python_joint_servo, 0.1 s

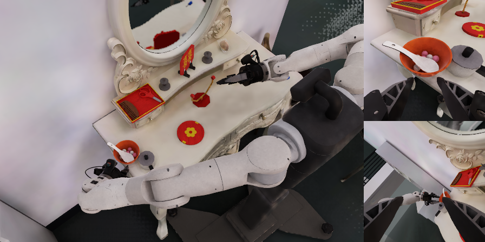R joints -13 -21 -17 -121 121 -7 30, 358 6 410, 32 94 9, 59 -12 -80, 74. L joints 8 -26 52 -35 -93 -31 -70, 427 492 180, 42 -61 -67, -82 -57 0, 45. Camera -124 614 1357, 41 -33 -85, -63 -77 0
right.servo_j([-0.230, -0.367, -0.304, -2.111, 2.107, -0.114, 0.525])
right.gripper.move(0.074)
left.servo_j([0.140, -0.459, 0.915, -0.617, -1.623, -0.533, -1.224])
left.gripper.move(0.045)

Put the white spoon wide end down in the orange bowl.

right.gripper.move(0.075)
left.servo_j([0.122, -0.447, 0.926, -0.659, -1.603, -0.524, -1.179])
left.gripper.move(0.046)
